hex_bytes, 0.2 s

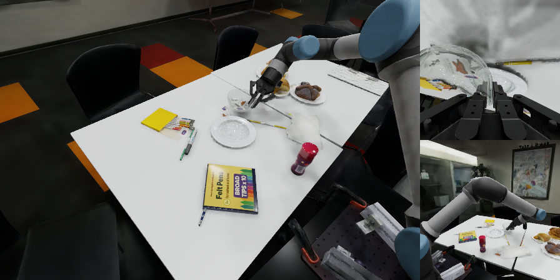R 218 532 752, -52 68 -51, 80 19 -57, 8. Camera 605, 5 71 70, 100 -7 0

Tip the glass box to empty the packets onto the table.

7FD7E67FF7EC83D806FFF
